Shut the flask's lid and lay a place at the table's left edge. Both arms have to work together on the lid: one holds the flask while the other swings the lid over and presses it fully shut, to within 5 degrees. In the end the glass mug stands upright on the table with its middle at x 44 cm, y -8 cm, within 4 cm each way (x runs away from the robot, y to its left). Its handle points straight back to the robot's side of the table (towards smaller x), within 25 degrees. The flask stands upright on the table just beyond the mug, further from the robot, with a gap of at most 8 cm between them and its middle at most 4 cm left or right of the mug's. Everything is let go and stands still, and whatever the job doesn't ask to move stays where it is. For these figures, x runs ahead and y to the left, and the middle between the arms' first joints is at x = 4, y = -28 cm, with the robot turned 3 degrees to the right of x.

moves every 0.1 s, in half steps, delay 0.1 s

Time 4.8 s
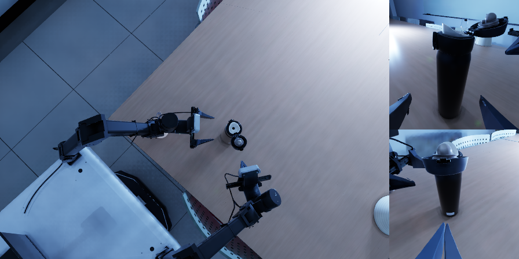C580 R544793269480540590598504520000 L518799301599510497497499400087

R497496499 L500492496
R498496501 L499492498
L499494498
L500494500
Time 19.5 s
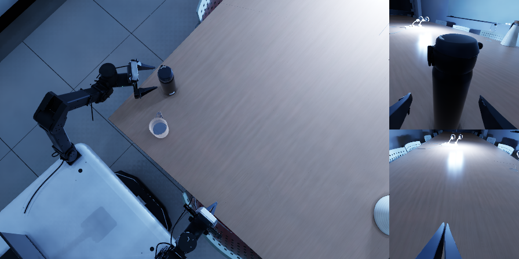C580 R520784229563528572575501434000 L457795354598512513514496401086

L470508473475482529500
L484514470472480532500
L492518462472482534500
L498518462472480534500
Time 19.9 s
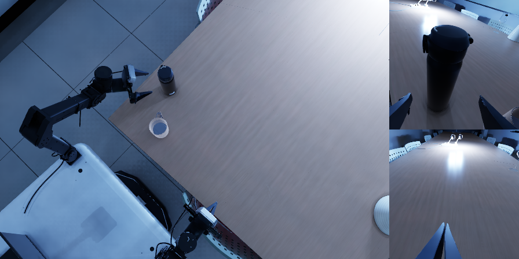C580 R520784229563528572575501434000 L452795348593530519525485404086

L501514463474480532500
L501514463472480532500
L502512465472480532500
L501510463472478534500
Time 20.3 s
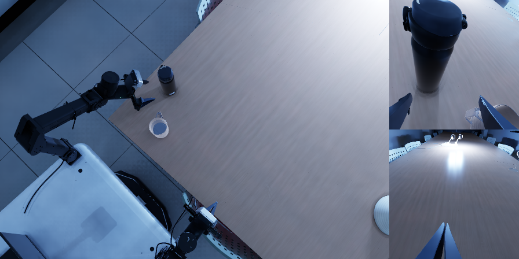C580 R520784229563528572575501434000 L453797340584550522538476410086

L500512461472478534500
L498512462474478533500
L498514462474478533500
L498516462472480534500
